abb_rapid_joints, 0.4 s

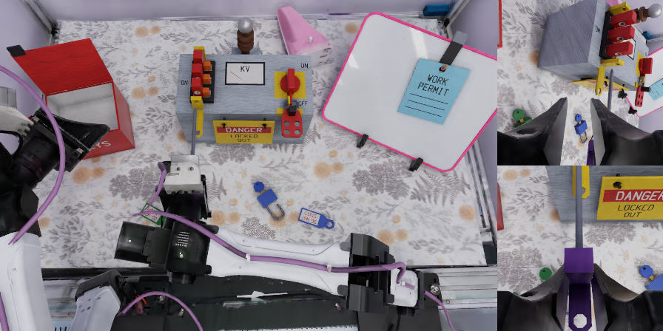R joints 80 124 115 -60 67 67, 223 130 207, 93 -2 -36, -3 -100 0, 22. L joints 21 58 57 -33 38 -34, 296 295 277, 84 -34 -43, 13 -65 75, 21. Camera 22 27 893, 31 -1 -95, -3 -100 0
T_ROB_R: MoveAbsJ [79.7,123.9,114.9,-59.8,67.2,67.4], vmax, fine, tool0;
T_ROB_R: g_MoveTo 21.8;
T_ROB_L: MoveAbsJ [21.2,57.5,57.0,-32.7,38.2,-34.3], vmax, fine, tool0;
T_ROB_L: g_MoveTo 21.1;

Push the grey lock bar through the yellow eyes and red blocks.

T_ROB_R: MoveAbsJ [79.5,123.6,114.1,-58.3,67.8,65.9], vmax, fine, tool0;
T_ROB_R: g_MoveTo 10.0;
T_ROB_L: MoveAbsJ [21.4,57.5,57.6,-33.2,38.9,-33.6], vmax, fine, tool0;
T_ROB_L: g_MoveTo 20.7;
